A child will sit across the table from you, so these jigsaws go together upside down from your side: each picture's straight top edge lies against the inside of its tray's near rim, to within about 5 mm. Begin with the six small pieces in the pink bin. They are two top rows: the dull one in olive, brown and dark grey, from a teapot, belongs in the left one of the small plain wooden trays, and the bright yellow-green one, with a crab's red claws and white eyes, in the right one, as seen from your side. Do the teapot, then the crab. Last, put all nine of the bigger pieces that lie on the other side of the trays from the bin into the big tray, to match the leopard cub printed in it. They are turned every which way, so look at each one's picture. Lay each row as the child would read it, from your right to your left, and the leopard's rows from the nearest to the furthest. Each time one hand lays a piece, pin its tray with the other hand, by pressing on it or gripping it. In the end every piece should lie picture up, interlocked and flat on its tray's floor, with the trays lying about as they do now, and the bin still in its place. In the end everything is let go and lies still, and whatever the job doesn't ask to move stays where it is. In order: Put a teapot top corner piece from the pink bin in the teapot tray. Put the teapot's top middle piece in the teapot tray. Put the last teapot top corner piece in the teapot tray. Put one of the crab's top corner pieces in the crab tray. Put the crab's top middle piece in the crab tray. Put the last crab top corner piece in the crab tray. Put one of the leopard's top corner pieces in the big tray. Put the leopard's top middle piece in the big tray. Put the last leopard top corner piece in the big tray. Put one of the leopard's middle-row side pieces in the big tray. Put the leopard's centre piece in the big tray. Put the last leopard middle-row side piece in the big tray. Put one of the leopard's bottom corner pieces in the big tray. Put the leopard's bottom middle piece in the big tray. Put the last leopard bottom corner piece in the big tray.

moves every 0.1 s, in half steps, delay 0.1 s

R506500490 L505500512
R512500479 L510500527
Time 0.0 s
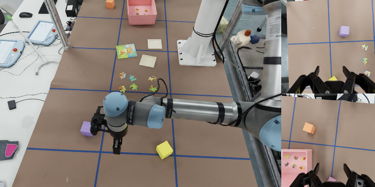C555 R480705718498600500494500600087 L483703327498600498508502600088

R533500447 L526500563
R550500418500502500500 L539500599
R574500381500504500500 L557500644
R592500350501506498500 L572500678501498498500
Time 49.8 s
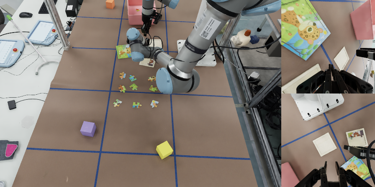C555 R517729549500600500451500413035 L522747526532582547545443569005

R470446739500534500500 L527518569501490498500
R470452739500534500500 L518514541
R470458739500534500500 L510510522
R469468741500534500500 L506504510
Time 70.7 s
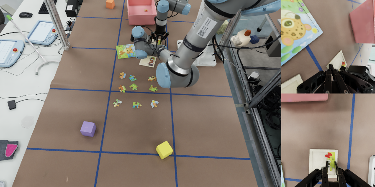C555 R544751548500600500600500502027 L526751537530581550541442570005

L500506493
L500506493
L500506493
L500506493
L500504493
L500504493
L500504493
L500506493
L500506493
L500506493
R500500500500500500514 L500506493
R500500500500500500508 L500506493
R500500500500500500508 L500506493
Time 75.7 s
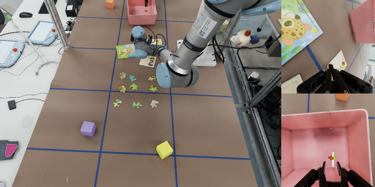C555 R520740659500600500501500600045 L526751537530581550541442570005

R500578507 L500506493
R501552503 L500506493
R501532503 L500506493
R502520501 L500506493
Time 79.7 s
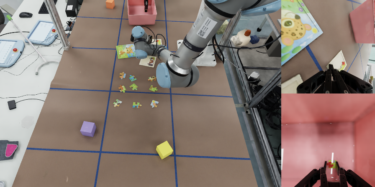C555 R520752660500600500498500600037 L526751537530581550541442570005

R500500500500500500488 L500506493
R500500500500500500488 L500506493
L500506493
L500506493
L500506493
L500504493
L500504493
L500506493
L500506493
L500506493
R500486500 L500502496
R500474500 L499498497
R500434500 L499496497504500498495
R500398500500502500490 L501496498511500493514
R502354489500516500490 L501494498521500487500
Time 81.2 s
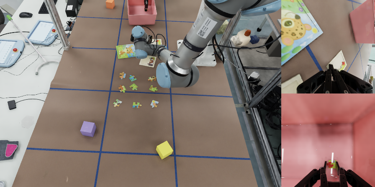C555 R520750660500600500498500600037 L526751537530581550541442570005

R504320477500530500490 L498492499529500482500
R514326432500548500490 L496490500529500482500
R523344389500560500490 L494498494525500485490
R532388341500570500490 L493502492516500488487
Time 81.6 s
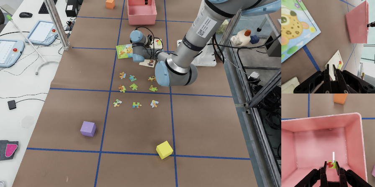C555 R520731657500600500508500600037 L527750538535573558537432563018

R538428307500576500490 L495502493510500494487
R544460285500578500490 L495504493505500496487
R546480274500580500490 L495500497
R547490268500580500490 L495500497
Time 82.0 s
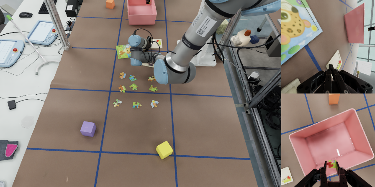C555 R524720636500600500538500593037 L527750537538568562534427559005

R548496266498582499490 L495500497
R549506265498582499490 L497502498
R549516265497582501490
R548532266500582500490
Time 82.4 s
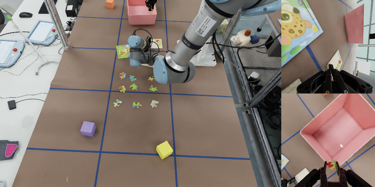C555 R529720608500600500567500575037 L527750537539568563534426559005

R546550270500582500490 L500502500
R546566274500580500490 L500504500
R546578277500580500490 L500504500
R545588279500580500490 L501504498
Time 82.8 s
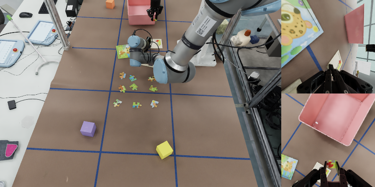C555 R534725581500600500588500548037 L526751537538568563534427559005

R546594282500580500490 L501504498
R541598302500570500490 L501506498
R537602320500560500490 L502506497
R529596362500542500490 L502506497
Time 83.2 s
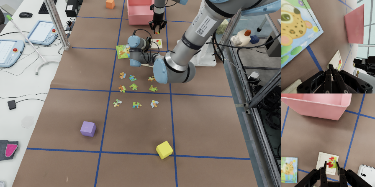C555 R539735558500600500598500521037 L526751537538568563534427559005

R522590399500528500490 L502506497
R516572437500516500490 L502506497
R509558464500508500490 L501506498
R507540481 L501504498
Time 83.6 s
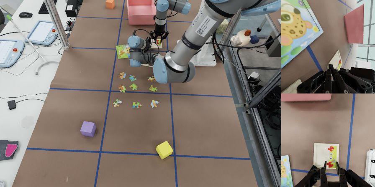C555 R542747542500600500600500503037 L526751537538568563534426559005

R504526489 L501504498
R504516493 L501504498
R503510495 L502504497
R502506497 L502504497
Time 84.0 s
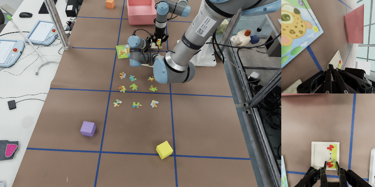C555 R542751540500600500600500502037 L526751537538568563534426559005

R501504498 L502504497
L502504497
L502504497
L502504497
L502504497
L502504497
L502504497
L502504497
L502504497
L502504497
L502504497
L502504497
R500500500500502500490 L502504497
R502500501500504500490 L502504497
L502504497
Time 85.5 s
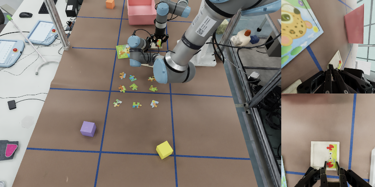C555 R542752540500600500600500502037 L526751537538568563534427559005

L502504497
L502504497
L502504497
L502504497
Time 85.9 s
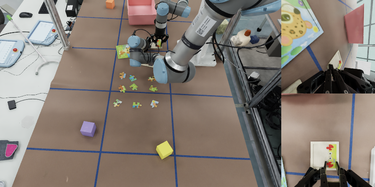C555 R543752540500600500600500500037 L526751537538568563534427559005

L502504497
L502504497
L502504497
L502504497
L502504497
L502504497
L502504497
L502504497
L502504497
L502504497
R500500500500500500514 L502504497
R500500500500500500508 L502504497
R500500500500500500508 L502504497
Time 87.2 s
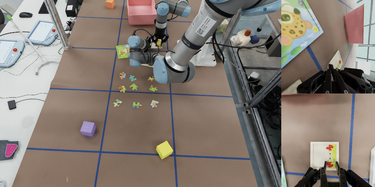C555 R543752540500600500600500500037 L526751537538568563534427559005

R500500500500500500508 L502504497
R500500500500500500507 L502504497
L502504497
L502504497
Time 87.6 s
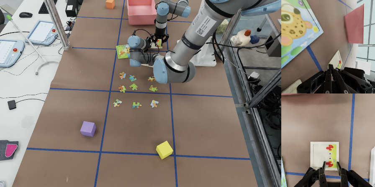C555 R543752540500600500600500500045 L526751537538568563534427559005

L502504497
L502504497
L502504497
L502504497
L502504497
L502504497
L502504497
L502504497
R494488503 L503502499
R487476506 L502498501
R450470522493482500500 L502484497
R415466539485464503500 L502472492
R369474551473434507460 L504462454499504506495
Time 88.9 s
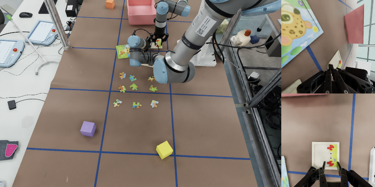C555 R541750541500600499600500503045 L526750537538568563534427559005

R334482559463410511460 L504456414499510513514
R306488542458392520460 L505464360496524530500
R289494528454382527490 L506474318493538544500
R281494502452378535471 L508484287490550557540
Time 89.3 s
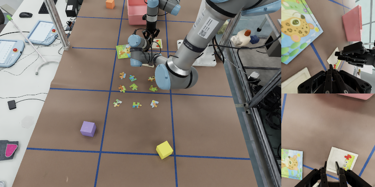C555 R523747546499599485594506534028 L526746528537571561540429558008

R277496481453376542485 L509492269486558564531
R276494464453378549500 L510496260485566565527
R274492454453380553500 L511496254483570564526
R285494452455390557500 L509498253481572561512
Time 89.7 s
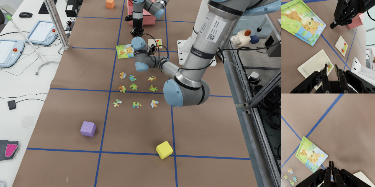C555 R497747544497593464563530572005 L527745502530582549569446548040

R298494454460398557495 L510498252477574559500
R330498462468422546514 L509498250475578555500
R359500469477444535500 L509498250474580552500
R398506480486466524500 L509498250472582548500
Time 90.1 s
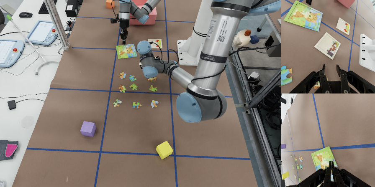C555 R473748538496585447520552583004 L528745473521592534591469527046

R429510487492482514500 L508496252469582545500
R456508493496492507495 L509496253468582539500
R474506497498496503486 L509496253466584538500
R485502498499498502486 L508504267469576530500
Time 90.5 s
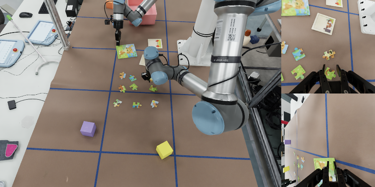C555 R463749536495582443507557582019 L528745443511598517599490497046

R491500499499498502486 L508512283472568525500
R496498500500500500494 L509526325478550517500
R496498500 L508536366484534512500
R497496501 L507538412490520506500
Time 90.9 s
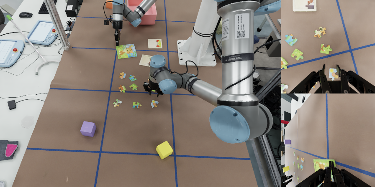C555 R462749536496582443506557582005 L529747417502600504595499470046

L504540445494510503500
L505530468497506501500
L505520484
L503512490
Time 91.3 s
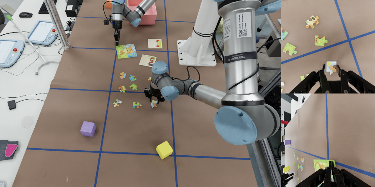C555 R461749536495582443507557582005 L529751409500600500593500464046

L503508495
L505504496
L504504498
L504502498
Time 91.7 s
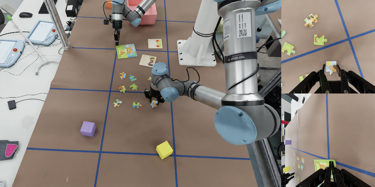C555 R461749536495582443507557582005 L529752408500600500593500463046

hold
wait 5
R500504500 L499502502
R498506499 L499504502
R498508499 L499504502
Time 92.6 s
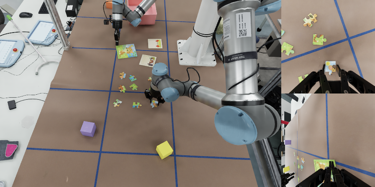C555 R462749536495582443507557582005 L530752408500600500593500463046

R499506497 L499506502
R500504496 L500506504
R500504496 L500506504
R502504497 L500506504
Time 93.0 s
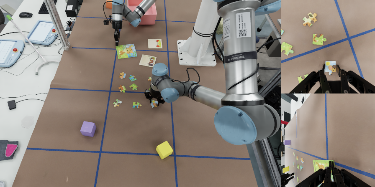C555 R461750537495582443507557582005 L530753408500600500593500463046

R502504497 L498504503
R502502497 L499504502
R502502497
R501502498
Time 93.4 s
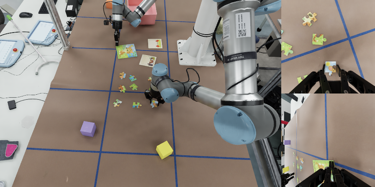C555 R461750536495582443507557582005 L530753408500600500593500463046

R503504499
R503504499
R502504501
R503506502
R503506502
R503506502
R503506502
R503506502
R503506502
R503504502
R503504502
R503504502
R503504502
R503504502
R503504502
R503504502
R503504502
R503504502
R503506502 L500500500500500500489
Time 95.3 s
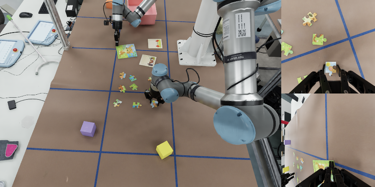C555 R461750536495582443506558581005 L530753408500600500593500463046

R503504502 L500500500500500500489
R503504502 L500500500500500500489
R503504502
R503504502
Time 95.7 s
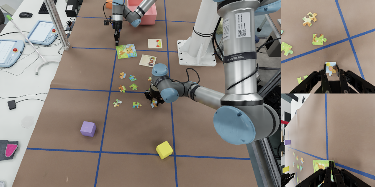C555 R461750536495582443506558581005 L530753408500600500593500463039

R503504502
R503504502
R503504502
R503504502
R503504502
R503504502
R503506502
R503504502
R503504502
R503504502
R503504502 L499488502
R503504502 L498474503
R503504502 L490456533500504500490
R503504502 L480440562500508500490
R503504502 L464446613500520500490
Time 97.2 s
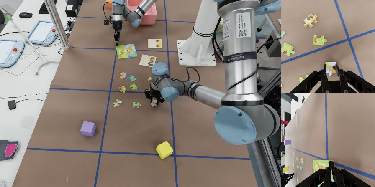C555 R461750536495582443506558581005 L529751409500600500593500463039

R503504502 L451456656500530500490
R503504502 L439470689500540500490
R503504502 L434482709500546500490
R503504502 L431488719500550500490
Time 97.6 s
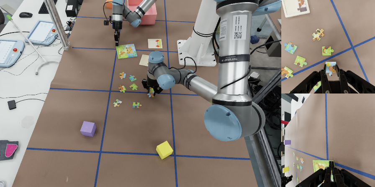C555 R461750536495582443506558581005 L524746426500600500588500453039

R503504502 L429494722500552500490
R503506502 L429496725500554500490
R503504502 L430496728500554500490
R503504502 L430498728500554500490
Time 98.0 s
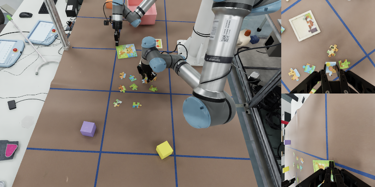C555 R461750536495582443506558581005 L516745452500600500576500435039

R503504502 L429498729500554500490
R503504502 L429498729500554500490
R503504502 L429498729500554500490
R503504502 L431496730500554500490
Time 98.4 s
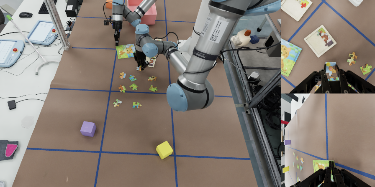C555 R461750536495582443506558581005 L507745479500600500560500420039

R503504502 L431496730500554500490
R503504502 L432496729500554500490
R503504502 L432498729500554500490
R503506502 L436504713500546500490
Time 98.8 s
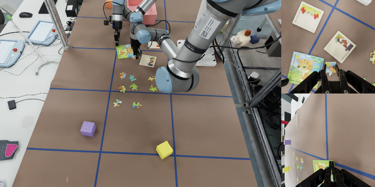C555 R461750536495582443506558581005 L498745506500600500540500408039

R503504502 L441510697500540500490
R503504502 L452522657500528500490
R503504502 L464532622501518498490
R503504502 L476534581501510498490
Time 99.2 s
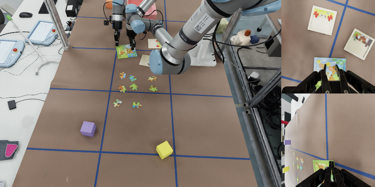C555 R461750536495582443506558581005 L491747529500600500524500403039

R503504502 L487534550
R503504502 L495526529
R503504502 L498518515
R503504502 L501512510
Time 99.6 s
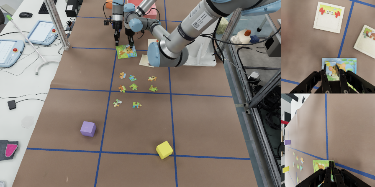C555 R461750536495582443506558581005 L489751536501600500521500402039

R503504502 L501508505
R503504502 L501504505
R503504502 L501502505
R503504502 L501500505
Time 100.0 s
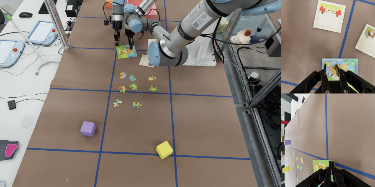C555 R461750536495582443506558581005 L489752537501600500521500402039

R503504502 L501498505
R503504502 L501498503
R503506502
R503506502
R503504502
R503504502
R503504502
R503504502
R503504502
R503504502
R503504502
R503504502
R503504502
R503504502 L500500500500500500514
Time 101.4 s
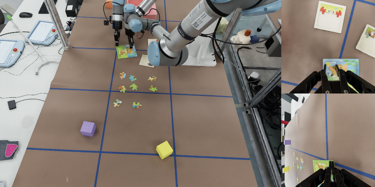C555 R461750536495582443506558581005 L489752537501600500521500402039

R503504502 L500500500500500500507
R503504502 L500500500500500500507
R503504502 L500500500500500500507
R503504502
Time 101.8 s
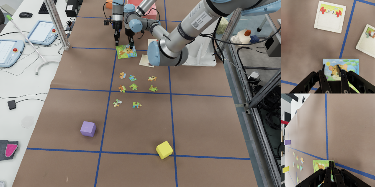C555 R461750536495582443506558581005 L489752537501600500521500402047

R503504502
R503504502
R503504502
R503504502
R503504502
R503504502
R503504502
R503504502
R503504502
R503504502
R503506502 L499488497
R503504502 L499476495
R503504502 L493464464500486500500
R503504502 L486454429500474500500
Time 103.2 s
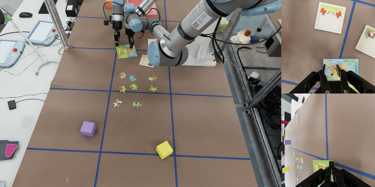C555 R461750536495582443506558581005 L489751538501600500521500402045

R503504502 L477460380500448500500
R503504502 L470468341499426502500
R503504502 L465478313499408502500
R503504502 L462486295497398501500
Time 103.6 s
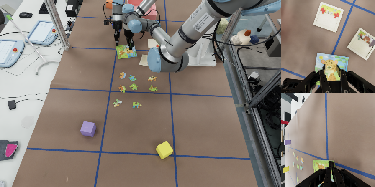C555 R461750536495582443506558581005 L487746526501600500538500408045

R503504502 L461492285498392499500
R503504502 L461496281500390500500
R503504502 L462498279500388500500
R503504502 L462498279499388502500
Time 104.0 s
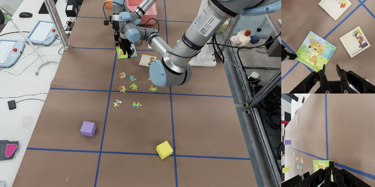C555 R461750536495582443506558581005 L482745501501600500574499432045

R503504502 L464508296499398502500
R503504502 L467518314499408502500
R503504502 L473532355500430500500
R503504502 L480542391500450500500
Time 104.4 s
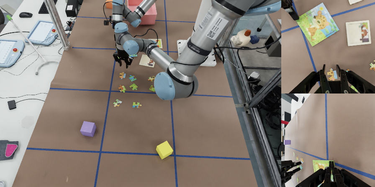C555 R461750536495582443506558581005 L479746479500600500594500466045

R503504502 L487542430500470500500
R503504502 L491542456500484500500
R503506502 L493532475500492500500
R503504502 L496522486
